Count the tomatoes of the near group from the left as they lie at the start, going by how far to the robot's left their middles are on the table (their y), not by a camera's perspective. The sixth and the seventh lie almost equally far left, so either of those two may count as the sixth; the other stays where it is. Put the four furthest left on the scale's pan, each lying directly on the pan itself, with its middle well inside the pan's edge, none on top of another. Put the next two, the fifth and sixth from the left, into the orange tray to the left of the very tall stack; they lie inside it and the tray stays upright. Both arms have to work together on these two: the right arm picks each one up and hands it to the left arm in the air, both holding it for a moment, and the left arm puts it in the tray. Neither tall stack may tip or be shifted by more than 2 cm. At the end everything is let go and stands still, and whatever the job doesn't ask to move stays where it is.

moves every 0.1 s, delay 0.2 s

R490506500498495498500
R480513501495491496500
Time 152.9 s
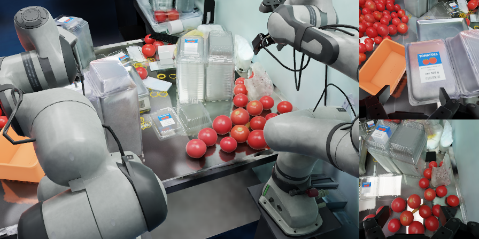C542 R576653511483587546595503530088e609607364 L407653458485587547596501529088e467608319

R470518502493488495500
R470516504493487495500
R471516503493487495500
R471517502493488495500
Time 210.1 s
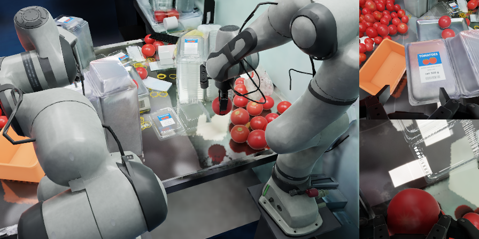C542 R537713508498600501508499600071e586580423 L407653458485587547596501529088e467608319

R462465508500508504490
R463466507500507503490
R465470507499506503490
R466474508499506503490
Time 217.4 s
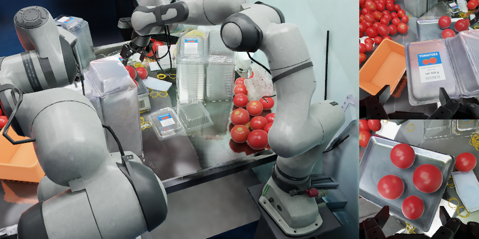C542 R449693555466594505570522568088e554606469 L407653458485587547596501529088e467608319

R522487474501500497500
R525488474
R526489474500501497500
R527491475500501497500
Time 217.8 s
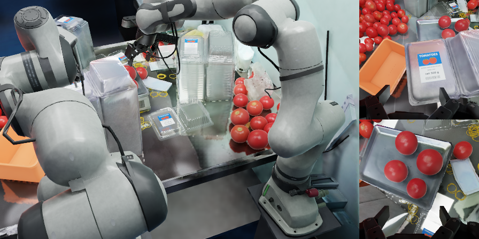C542 R456688545469595505571519568088e559597461 L407653458485587547596501529088e467608319

R526492475500501497500
R528494476501500497500
R530495477501500497500
R531498478500501497500
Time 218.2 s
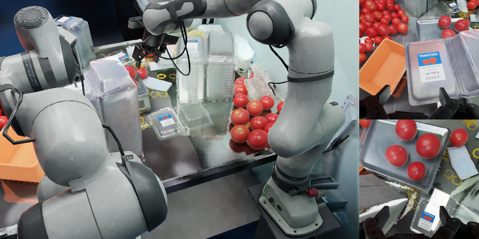C542 R467684534474596506572515568088e567589450 L407653458485587547596501529088e467608319

R531499478
R531501478499501498500
R532502479499500498500
R532505481499500497500
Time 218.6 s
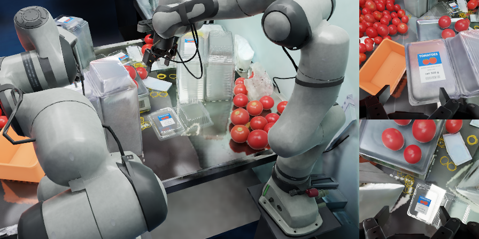C542 R479683525478597506573513567088e574584440 L407653458485587547596501529088e467608319

R532507482498501498500
R533509483498501498500
R533509484498501498500
R533511485499501498500
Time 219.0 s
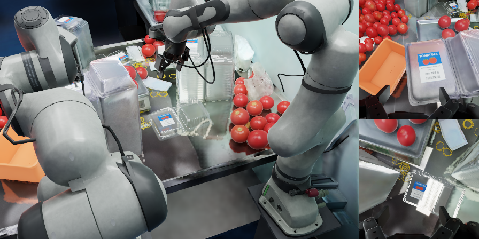C542 R490685519482598504574511566088e579582433 L407653458485587547596501529088e467608319

R532512485499501498500
R533514487499501498500
R532514488499501498500
R532516490499501498500
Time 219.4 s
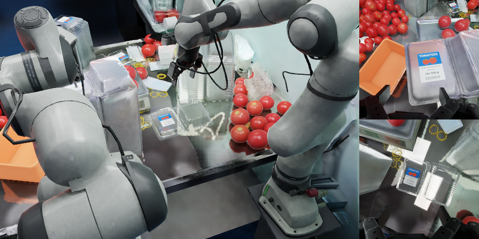C542 R505690512486599502575509565088e584581425 L407653458485587547596501529088e467608319

R532517490499500498500
R532517491499500498500
R532517491499501498500
R532517491499501497500
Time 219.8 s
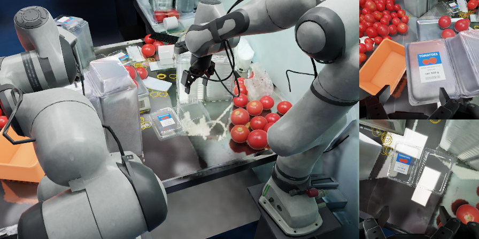C542 R517697508490599500576508564088e587580421 L407653458485587547596501529088e467608319

R532517491499501497500
R531517491499501498500
R532517491499501498500
R532518490499501498500
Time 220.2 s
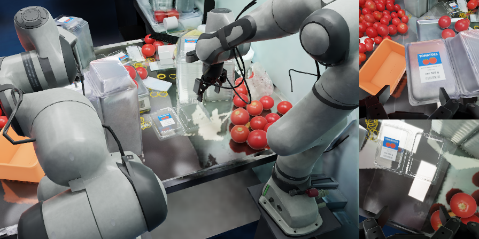C542 R529704505494600498577506563088e590580418 L407653458485587547596501529088e467608319

R532517491499500497500
R532517491499500498500
R532517491499501498500
R532517490499501498500
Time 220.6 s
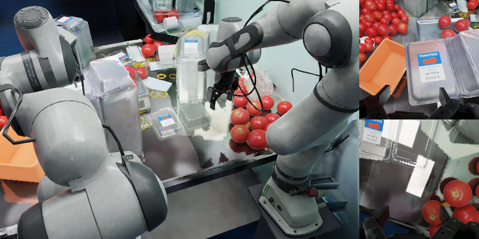C542 R542711501498600496578504562088e591580416 L407653458485587547596501529088e467608319

R530517490500501497500
R518510494
R515510495500500499500
R515510495
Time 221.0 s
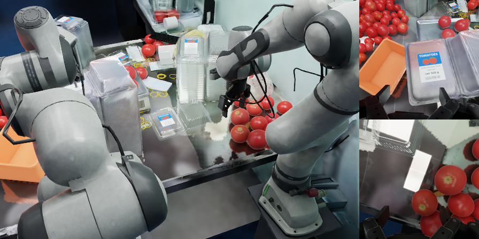C542 R553717498501600495579502561088e592581415 L407653458485587547596501529088e467608319

R519513495499501499500
R513510497
R507509498
R505509498
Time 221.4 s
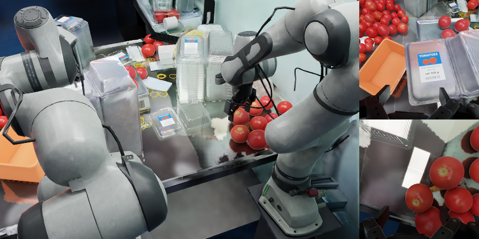C542 R559721496503600494579502561088e592580415 L407653458485587547596501529088e467608319

R505510498
R505509499
R504508499
R505508498
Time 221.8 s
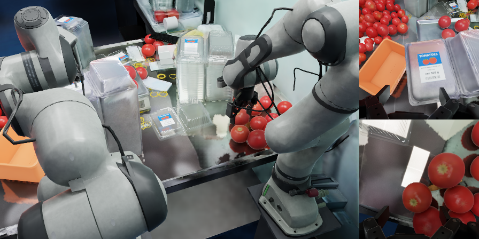C542 R560724496502600494579502561088e591580417 L407653458485587547596501529088e467608319

R504508498
R503505499
R502502499
R502500499
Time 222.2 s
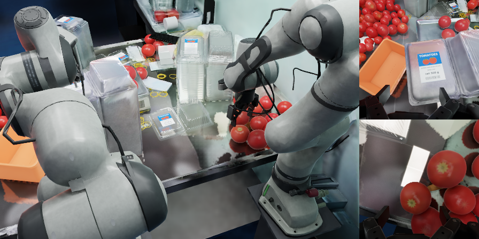C542 R561726495502600494579502561088e591580419 L407653458485587547596501529088e467608319

R502500499
hold
hold
hold
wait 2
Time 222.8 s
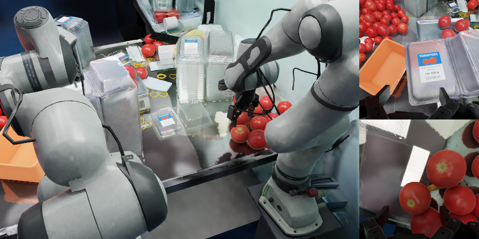C542 R561726495502600494579502561088e591580419 L407653458485587547596501529088e467608319

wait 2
R499510499
R498519499
R498526499
R497525499
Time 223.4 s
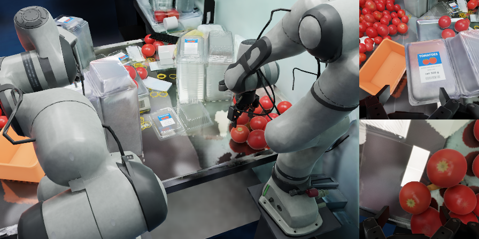C542 R562729495502600494579502561088e590580422 L407653458485587547596501529088e467608319

R498522499
R498522498
R499521499
R498519500
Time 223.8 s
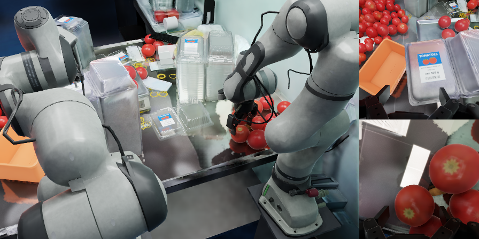C542 R561739494502600494579502561088e586581432 L407653458485587547596501529088e467608319

R498513500
R498510500
R498505500
R498502500
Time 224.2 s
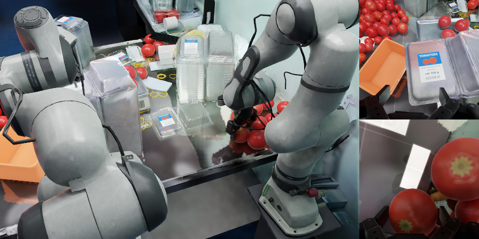C542 R562745494502600494579502561088e583582440 L407653458485587547596501529088e467608319

R498500501500500500460
R498500501499500500460
R498500500499500500460
R499501500500500500460
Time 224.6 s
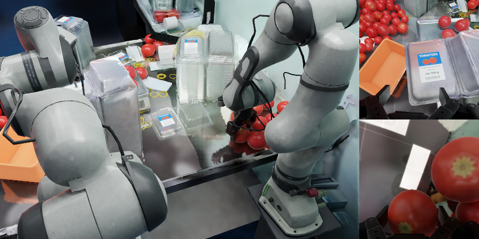C542 R562745494502600494579502561080e583583441 L407653458485587547596501529088e467608319

R499501500500500500460
R499501500500500500460
R498490500500500500460
R496480501500500500460
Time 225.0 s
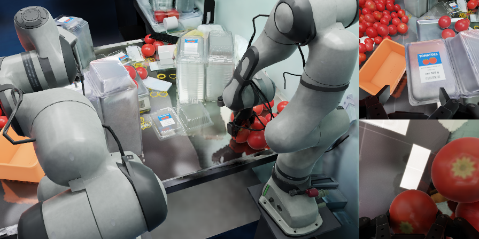C542 R561745494502600494579502561065e584582438 L407653458485587547596501529088e467608319

R496460501
R496450500
R498446499
R498449499
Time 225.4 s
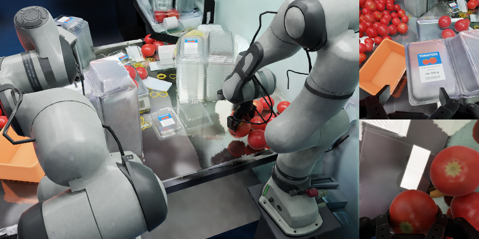C542 R560732495502600494579502561065e588581426 L407653458485587547596501529088e467608319

R499472500
R499491500
R499505500
R499502501
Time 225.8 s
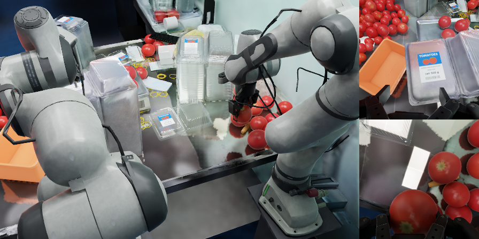C542 R560718494502600494579502561065e594581410 L407653458485587547596501529088e467608319

R499499501
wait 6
R488490505499496504490 L504495503499501497500
R477482510499493509490 L507490507498501493500
R476481510499494509490 L507489508497502493500
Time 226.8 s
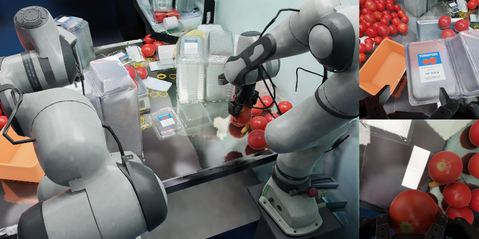C542 R559718495502600494578503563065e594581411 L407652458486587547596500529088e466606319

R479483508499494509490 L507490509497502493500
R476483508499492510490 L510490508497502492500
R474480510498493511490 L510488508498501491500
R475479510498493511490 L509488509497502492500
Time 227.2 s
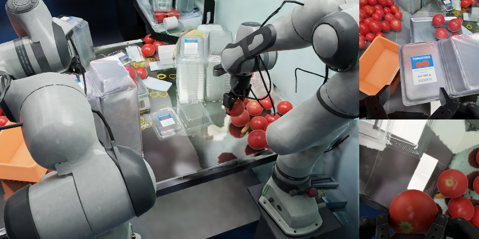C542 R549710499488599493569513571065e596581412 L411648461497590543596491527088e462601323

R474481509498492511490 L511489509497502492500
R474482509499492510490 L511490508497502492500
R474481508498492510490 L510489508497501492500
R473480508499492511490 L511490508497502491500
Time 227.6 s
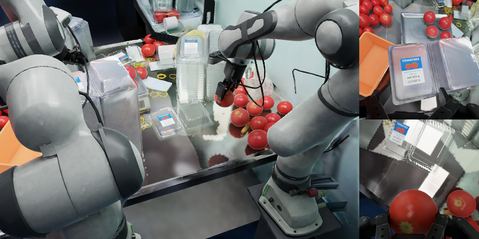C542 R538701503475596489558524578065e598581415 L415643464508591540595481526088e457597328

R474479507498493511490 L511490508497502492500
R475479506499493510490 L511490508497502492500
R473479504498492511490 L512490508498501492500
R474480505499493511490 L511491507498501492500
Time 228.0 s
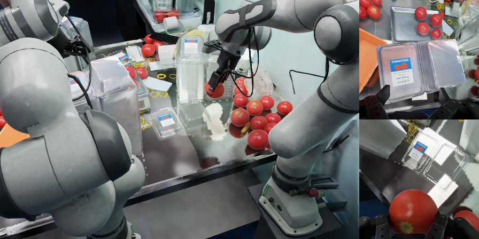C542 R528693505463592484545533583065e598581418 L420639467519592536593471524088e452593333

R475480504498493511490 L511492507498502492500
R474479503499492511490 L512492508498502492500
R474478502499492510490 L511491508498502492500
R474478502501494510490 L511491507499501492500
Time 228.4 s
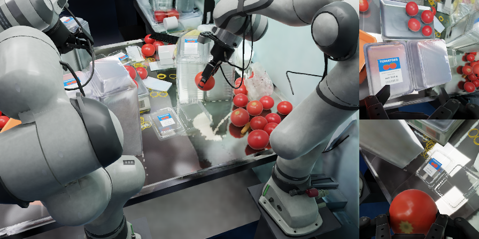C542 R517684506452585477529540587065e597580421 L425636470530590533589462523088e449590337

R474478500503495512490 L512491507500501491500
R476480499503496512490 L511493506500501492500
R476479498504497511490 L511494507500502491500
R475478497505496512490 L512492508500502491500
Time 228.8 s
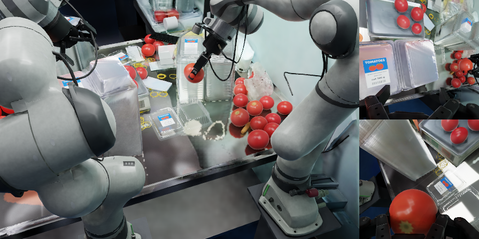C542 R508675505443578475517541590065e597580423 L429633472539586532585453522088e446588341

R476478497505497512490 L511493507500502491500
R477479496504497512490 L511493506500501492500
R476479495505497512490 L512493507501501491500
R476479494504497511490 L512493507501502492500
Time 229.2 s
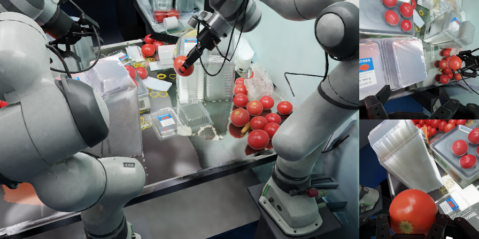C542 R497665504431569477504536593065e599581421 L434630475551580531579442521088e443587344

R477479494505497511490 L512494507500502491500
R477478493505496512490 L512493507500502491500
R478479493504497512490 L511494506500501491500
R478479492504497512490 L512494506500501492500
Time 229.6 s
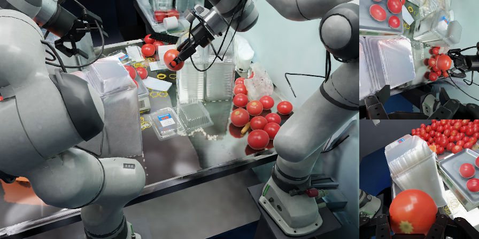C542 R489657500423560477494530595065e600581420 L439627477560574530572433519088e441586346

R478478492505497512490 L513494506500501491500
R479480491505498511490 L512494507501502492500
R478479490505498511490 L511494507501502491500
R478479489505497512490 L512493507500501491500
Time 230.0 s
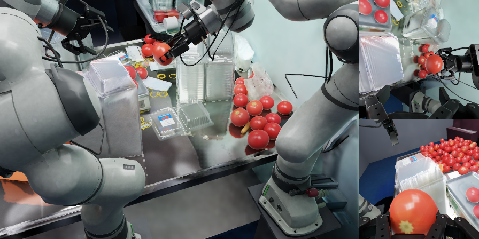C542 R478647496415547475483521596065e602581420 L445625480570565529563424517088e439585349

R479480490504497511490 L512494506500501491500
R481482492504497510490 L511496506500501493500
R483483494504498510490 L509496504501501493500
R484486494503498509490 L508497504501501494500
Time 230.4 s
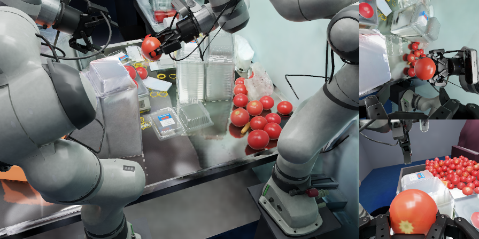C542 R470638490410535473476511596065e603581420 L449622482578556528554417516088e438584351

R487490496502499507490 L506498503500501495500
R490493498501499504490 L504499503
R492494500501499504490 L503498503500501498500
R493494500501500504490 L503498502
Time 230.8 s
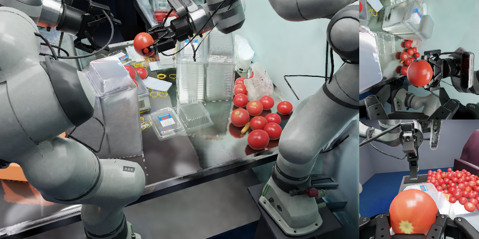C542 R465633488408527472472505596065e602581421 L452621483581551527549414515088e437584352

R493495500501500503490 L503499502500500498500
R494496499501500502490 L502500502500500498500
R494496500501500503490 L502500502500500498500
R494497501501500503490 L502500502501500498500
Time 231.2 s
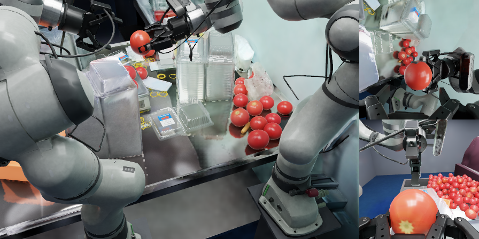C542 R463630486407524470470502595065e601581422 L453621483583549527547413515088e436584353

R495498501501500502490 L502499502
R497498501
R498499502
R499501502
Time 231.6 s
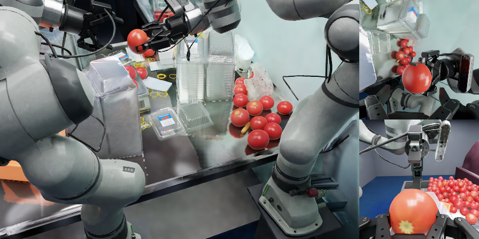C542 R461629485407521470469500595065e601581422 L454621484584548527545412515088e436584353

R499501503
R499501503
R499501503
R499501503
R499501503
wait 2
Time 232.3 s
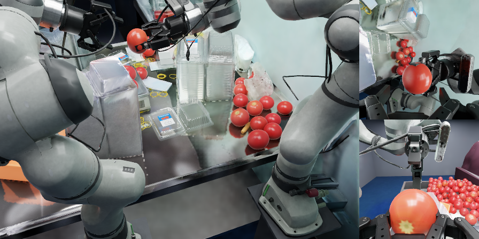C542 R461629486407521470470500595065e601581422 L454621484584547527545412514088e436584353

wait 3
L508505503
L516511507
L522514509
L520513508
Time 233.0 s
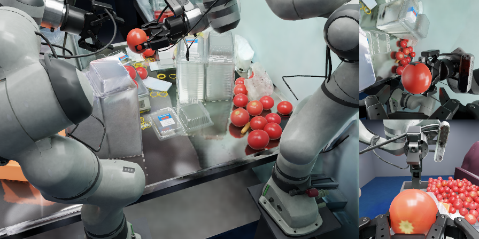C542 R461629486407521471470500595065e601581422 L457622485584547527545412514088e436584353

L517510506
L515509505
L512507504
L509505503
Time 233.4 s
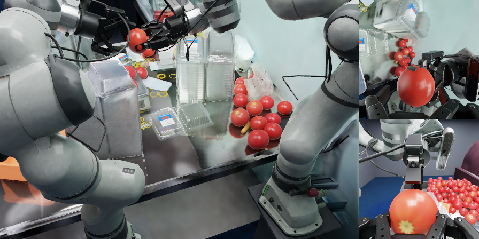C542 R461629486407521471470500595065e601581422 L464627488584547527545412514088e437584354

L507504502
L508505502
L507505502
L504503502
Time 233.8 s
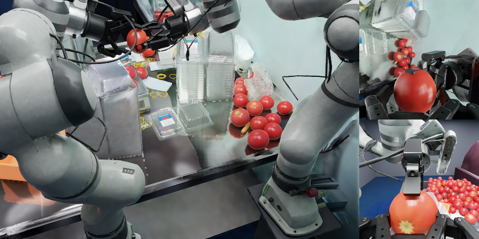C542 R461629486407521471470500595065e600581422 L467628488584547527545412514088e437583354

L504502502
L505503502
L505503502
L503502501
